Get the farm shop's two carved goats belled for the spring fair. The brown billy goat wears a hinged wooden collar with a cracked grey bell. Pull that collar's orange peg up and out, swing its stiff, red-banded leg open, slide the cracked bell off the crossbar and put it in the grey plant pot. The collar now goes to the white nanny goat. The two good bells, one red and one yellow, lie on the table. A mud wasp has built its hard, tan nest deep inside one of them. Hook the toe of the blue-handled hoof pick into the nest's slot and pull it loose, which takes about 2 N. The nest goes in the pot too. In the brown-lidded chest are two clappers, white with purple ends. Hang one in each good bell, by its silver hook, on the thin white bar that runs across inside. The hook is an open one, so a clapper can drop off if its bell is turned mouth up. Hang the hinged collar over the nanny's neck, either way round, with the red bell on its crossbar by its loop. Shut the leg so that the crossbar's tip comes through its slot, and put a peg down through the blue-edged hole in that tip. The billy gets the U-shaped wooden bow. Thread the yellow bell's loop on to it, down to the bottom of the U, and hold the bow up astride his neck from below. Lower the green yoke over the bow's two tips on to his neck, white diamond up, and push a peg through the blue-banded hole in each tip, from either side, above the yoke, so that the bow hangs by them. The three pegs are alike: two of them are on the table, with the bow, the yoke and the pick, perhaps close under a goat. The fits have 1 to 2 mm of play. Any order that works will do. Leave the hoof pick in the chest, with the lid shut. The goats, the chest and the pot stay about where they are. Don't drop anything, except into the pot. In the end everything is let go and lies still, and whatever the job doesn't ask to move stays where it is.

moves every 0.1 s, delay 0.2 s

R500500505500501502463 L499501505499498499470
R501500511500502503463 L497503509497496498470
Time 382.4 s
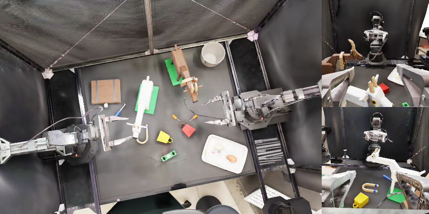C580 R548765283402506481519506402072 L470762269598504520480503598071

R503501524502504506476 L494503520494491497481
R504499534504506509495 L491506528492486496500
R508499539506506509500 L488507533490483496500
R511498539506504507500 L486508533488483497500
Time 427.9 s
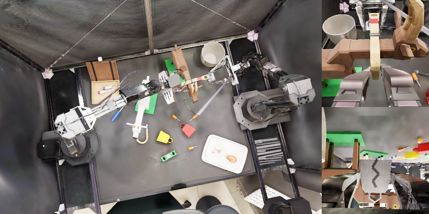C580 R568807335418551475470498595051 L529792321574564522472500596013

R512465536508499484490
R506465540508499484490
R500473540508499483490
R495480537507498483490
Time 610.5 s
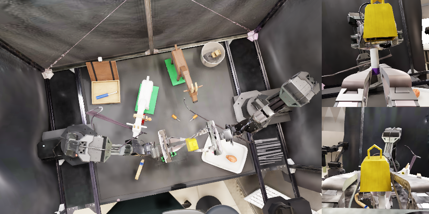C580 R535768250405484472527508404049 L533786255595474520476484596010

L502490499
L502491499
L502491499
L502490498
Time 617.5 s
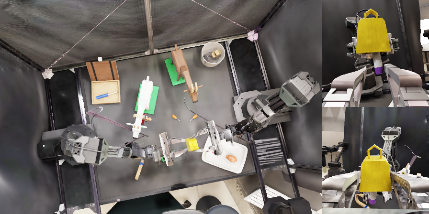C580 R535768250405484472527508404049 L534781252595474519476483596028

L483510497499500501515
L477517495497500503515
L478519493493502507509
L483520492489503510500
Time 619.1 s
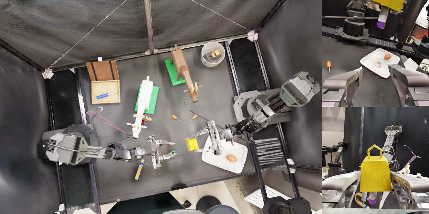C580 R535768250405483472527507404049 L520800246596528510481529594043

L487523493486501516500
L487522492486501516500
L487520491487501517500
L488519491487500517500
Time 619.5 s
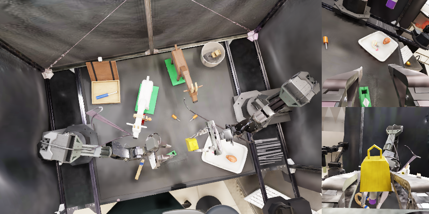C580 R535768250405483472527507404049 L516805243590543503477541588043

L489515489487499516500
L489514488488499516500
L488513487487498517500
L487511487487497518500
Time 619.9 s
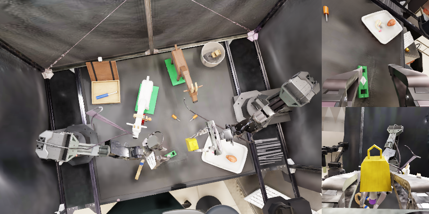C580 R535768250405483472527507404049 L511811240580560495467550580043

L486508486487496518500
L485508486489497519500
L484506486492497519500
L483504486491497519500
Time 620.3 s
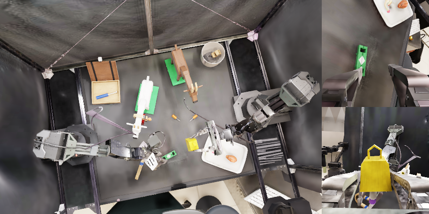C580 R535768250405483472527507404049 L505814234564575486450555567043

L481502485492496520500
L480499484492496520500
L478498484493496520500
L477497484493496520500
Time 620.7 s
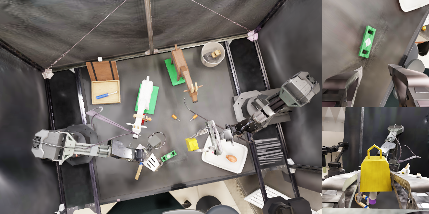C580 R535768250405483472527507404049 L499815230546586481434548557043

L477498485494495521500
L476498486494495521500
L475500486494495521500
L475503486494494522500
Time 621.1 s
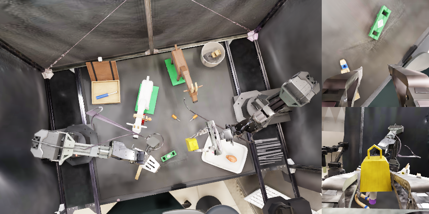C580 R535768250405483472527507404049 L491812226527593476420536548043

L476506486495494521500
L477508487496496520500
L483508489497498515500
L487509491497498513500
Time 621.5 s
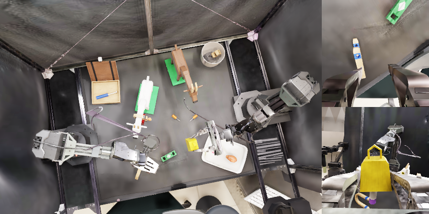C580 R535768250405483472527507404049 L483812223508595471410519539043

L489509492498498511500
L489509493498498510500
L490509493498498509500
L491509494498498509500
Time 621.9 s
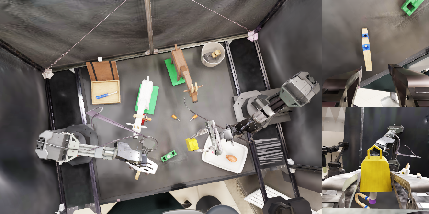C580 R535768250405483472527507404049 L479813221498595468407510536043

L491509494499498509500
L492509495499498509500
L494508495499499507500
L496506496499500505500
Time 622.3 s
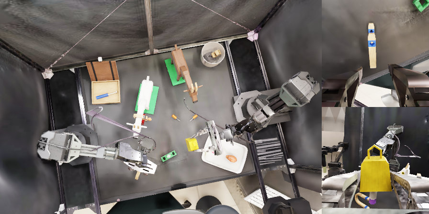C580 R535768250405483472527507404049 L476815220493594466406505534043

L497506497500500504500
L497505497500500503500
L498505498
L498505498
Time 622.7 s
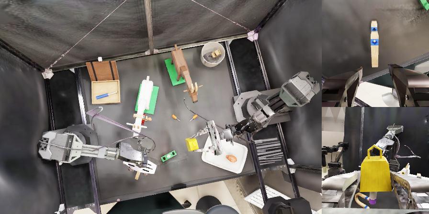C580 R535768250405484472527507404049 L476815219490593466406502533043

L498505498
L498504498
L499502498
L499501498
hold
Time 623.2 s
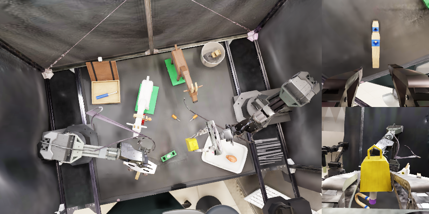C580 R535768250405484472527507404049 L475816219488593466406500533043

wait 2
L500504499
L499507498
L499512495
L497515495
L495516495
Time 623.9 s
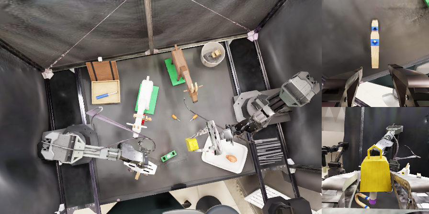C580 R535768250405484472527507404049 L476818218489593465406501533043

L495512498
L495511499
L494511499
L494511499
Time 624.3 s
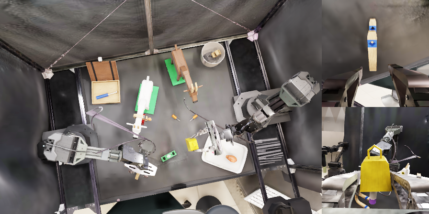C580 R535768250405484472527508404049 L476821216489593465405501533043

L494511498
L495509499
L495508499
L494507500
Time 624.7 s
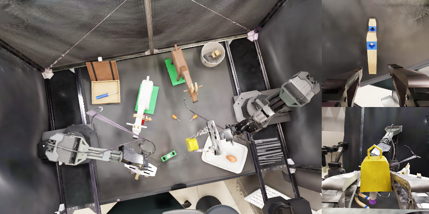C580 R535768250405484472527508404049 L476824215489593465405501532043

L494506500
L495505501
L495504501
L495504502
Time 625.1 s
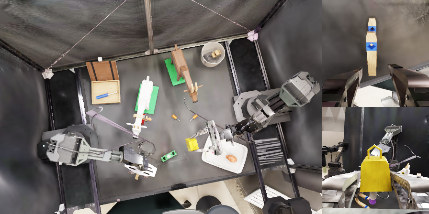C580 R535768250405484472527508404049 L475825215489593465405501533043

L494503501500501501495
L494503501500501501495
L496502501500501500492
L499501501500500500492
L500500501500500500492
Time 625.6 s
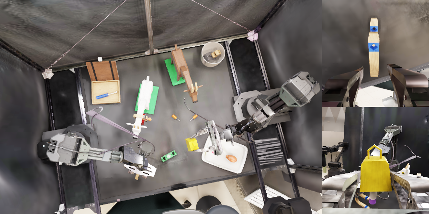C580 R535768250405484472527508404049 L474826215488593465406500533037

L500499501500500500492
L500500500500500500492
L500499500500500500492
L500499500500500500492
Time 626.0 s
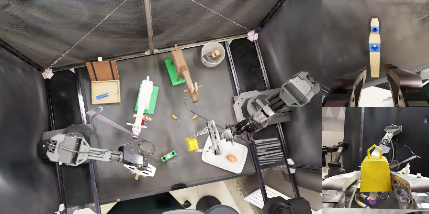C580 R535768250405484472527508404049 L474826215488593465406500533026

L500499501500500500492
L500500500500500500492
L501500501500500500492
L500500500500500500493
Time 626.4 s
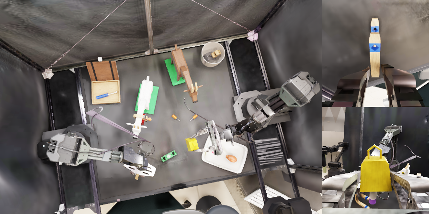C580 R535768250405484472527508404049 L474826215488593465406500533015

L500500500500500500494
L500500500500500500495
L501500500500500500495
L500500500500500500506
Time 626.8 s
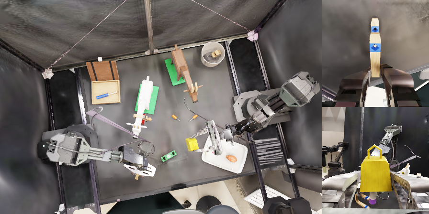C580 R535768250405484472527508404049 L474826215488593465406500533014

hold
hold
hold
R495501499499499498490 L501495500500500500490
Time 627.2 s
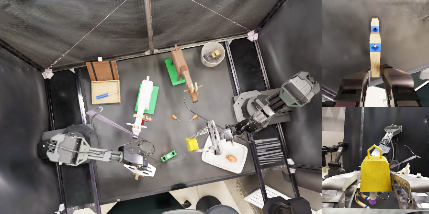C580 R535768250405484472527508404049 L474826215488593465406500533014

R492503498499497497490 L500489500
R483505495498495494490 L501477500500500499490
R475507494497493492490 L502465499500501498490
R469507492497492491490 L501458498501504495490
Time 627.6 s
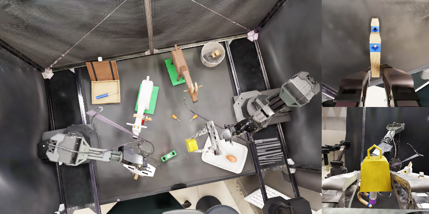C580 R533769249406487468531505405049 L473824215486593466406498534013

R467509490497491490490 L498456497501507493490
R467508490497490489490 L495456497502510490490
R467508490497491489490 L493456497502511489490
R466507491498491489490 L492456499502512489490
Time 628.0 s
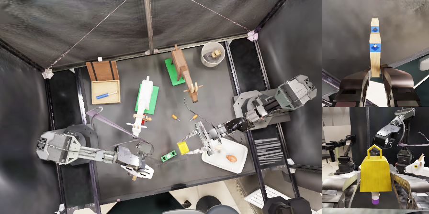C580 R524773246409496460540497409049 L472812215488594468408502539013

R466506490498491490490 L491457500501513489490
R465505491498492490490 L492457502501513488490
R465504490499492490490 L492458502501513488490
R462504490499492489490 L493458502502513488490
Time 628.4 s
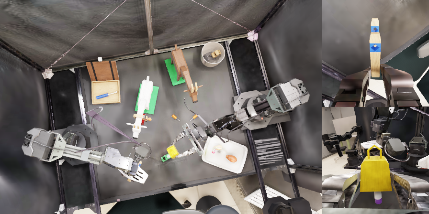C580 R512777242415509448550485415049 L467797216496596471416513554013

R460503489499492489490 L494459502502512489490
R471500493500496494490 L497473501501508493490
R473498494500497496490 L499475502501508493490
R473496490499496496490 L500475502501508493490
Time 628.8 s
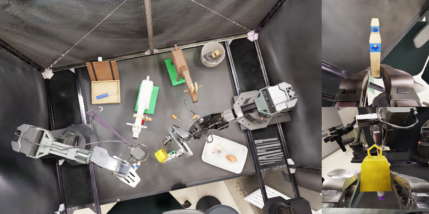C580 R502780238422519441555475420049 L464786217502596473425520564013

R474497491499496495490 L501474502501508492490
R479495496500498498490 L502476502501508493490
R484492498500499500490 L503479502501507493490
R488492499 L504481502501506494490
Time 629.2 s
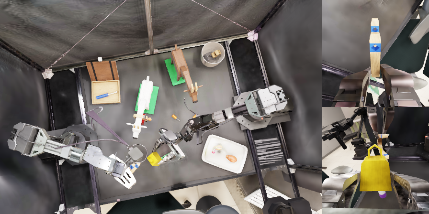C580 R494783234427525436557470423050 L463778218507596474434524571013

R490491499499500501490 L504484502501504495490
R491490500 L504486501501504496490
R492491501 L504489501500503497490
R494490502 L504489501500503496490
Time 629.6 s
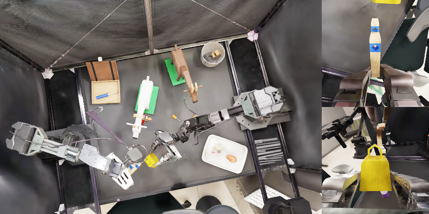C580 R492783233428526435558469424050 L463773219510596475439526575013

R495490503 L505488502500502496490
R496490503 L505487502500503496490
R495490503 L505490502500502497490
R495490503 L505493502
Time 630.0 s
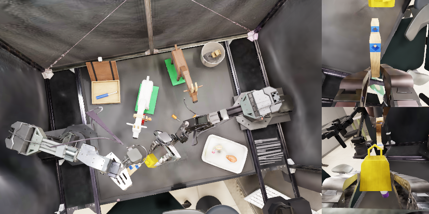C580 R491783233429526435558470424050 L463771219511596474443527577013

R496491503 L505495501
R498494502 L505496501
R500495501 L505496501
R500496500 L505496501
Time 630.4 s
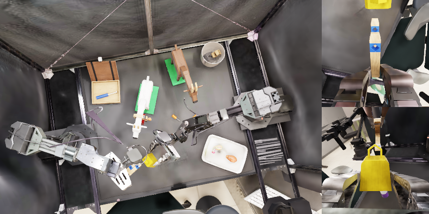C580 R490782233428525436557469424050 L463770220511596474444527578013

R500496500 L504497501
R500497500 L503499500
R500497500
R500497500
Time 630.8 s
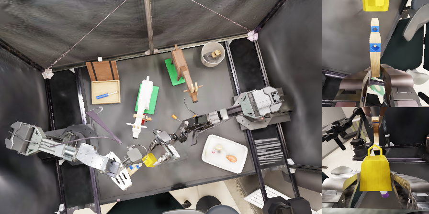C580 R490782233428525436557469424050 L464769220513596474444529578013

R501497500
R501497500
R501498500
hold
hold
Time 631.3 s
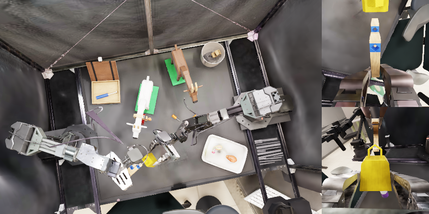C580 R490781233427524436557469424050 L464769220513596474444529578013

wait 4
L501499501
L502499502
L503498504501500499490
L505498504
L504498504
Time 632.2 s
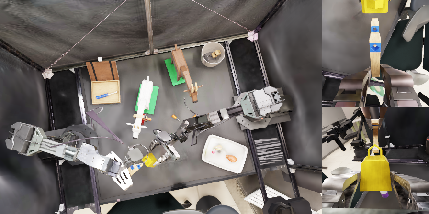C580 R490781233427524436557470424050 L465768220513596474444529578013

L505498505
L505497506
L505497506
L504498505
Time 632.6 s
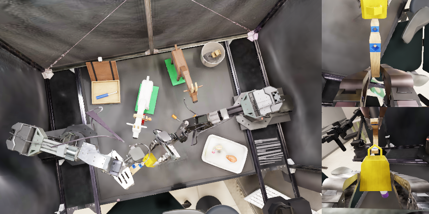C580 R490781233427524436557470424050 L467768221514596475445529578013

L504498505
L504498505
L505497505
L505497505
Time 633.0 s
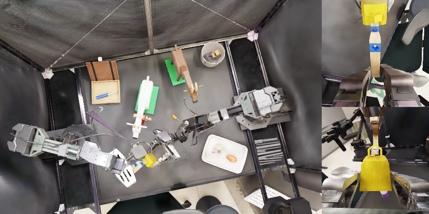C580 R490781233427524436557470424050 L469767223514596475445529578013

L505497505
L504498505
L504497505
L504498504
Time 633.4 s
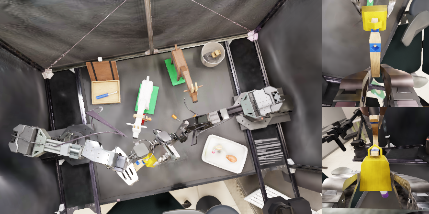C580 R490781233427524436557470424050 L471766225514596475445529578013

L503498504
L502498503
L501499502
hold
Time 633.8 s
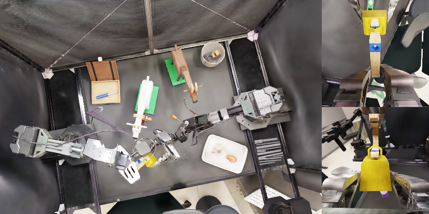C580 R490781233427524436557470424050 L472765226514596475445529578013

hold
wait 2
L501498502
L504497504
L510495509
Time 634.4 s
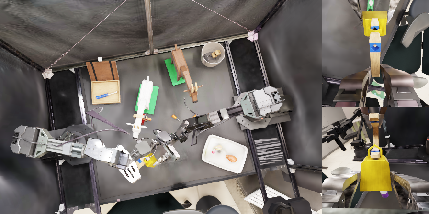C580 R490781233427524436557470424050 L473765227514596475445529578013

L515493514
L517492516501500498490
L517493515502499497490
L513494511505498493490
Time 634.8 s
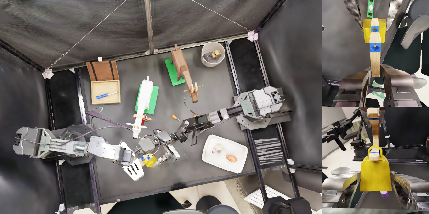C580 R490781233427524436557470424050 L477763231514596475445529578013

L509496508507497490490
L504498503509495487490
L499500499511495485490
L496502496512495485490
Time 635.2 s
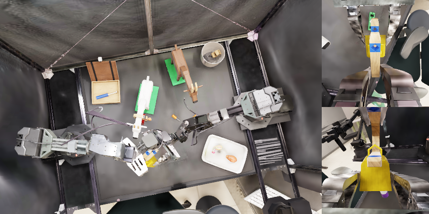C580 R490781233427524436557470424050 L482761235525595483444529578013

L495503497512495484490
L495504497512495484490
L496505498512496484490
L496505498513496485490
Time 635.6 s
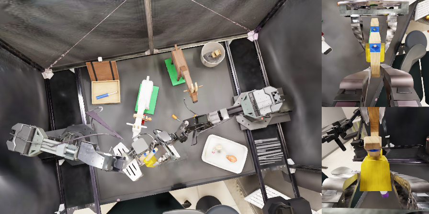C580 R490781233427524436557470424050 L481761234544590498444529577013

L497506498513495485490
L498506498513495485490
L499506499514496484490
L498505499514496484490
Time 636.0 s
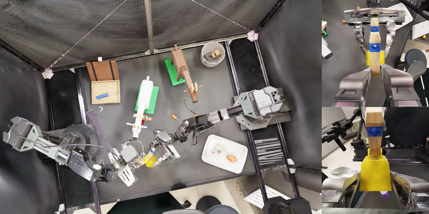C580 R490781233427524436557470424050 L480762233559580514443529577013

L498505499514496484490
L498505499514496485490
L499505500515496485490
L499505501515496485490
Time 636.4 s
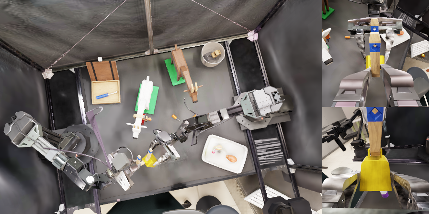C580 R490781233427524436557470424050 L480763233571564529443529576013

L500506501516495484490
L500506500515495484490
L500505500516495484490
L500505500516495485490
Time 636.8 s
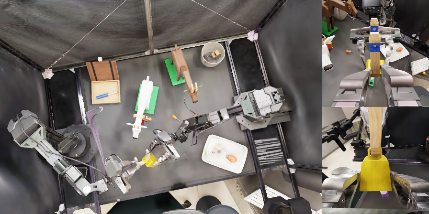C580 R490781233427524436557469424050 L480764233578548540442529576013

L499505500516495485490
L499505500515496485490
L499504499515496485490
L499503499512497488490
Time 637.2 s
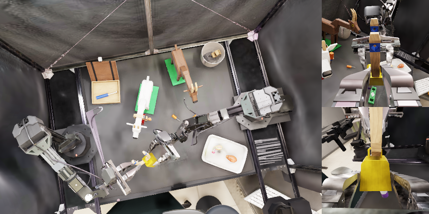C580 R490781233427524436557469424050 L480766233581526552442528576013

L498502499509498491490
L498502499506500495490
L498501499505501497490
R499501500500500499522 L498501500503501499490
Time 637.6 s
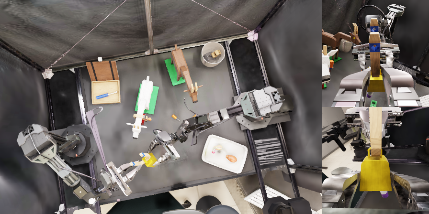C580 R490781233427524436557469424050 L481766232581509558442528576013

R499500501500500499522 L497502500
R500501500500500500516 L497501500
L497501500
hold
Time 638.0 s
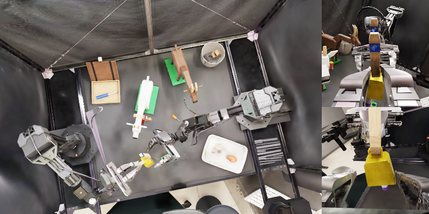C580 R490781233428525436557469424070 L480767232581508558442527577013

hold
hold
hold
hold
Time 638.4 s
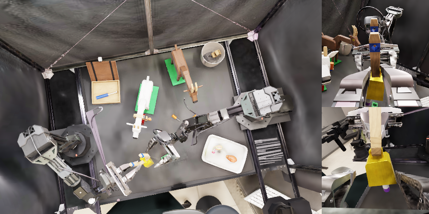C580 R490781233427524436557469424071 L480767232581507558442526578013

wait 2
R503499503
R507497507
R516495514
R523494521
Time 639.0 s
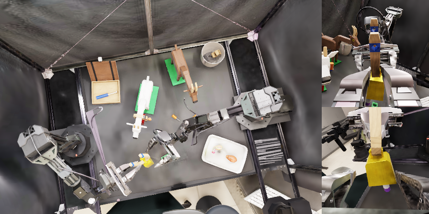C580 R491781234427524436557469424071 L480767232581507558443526578013

R527504520503501499478
R528514516505502498478
R527528508506502497487 L498496496500501501490
R526536503507502496500 L497493491499502503490
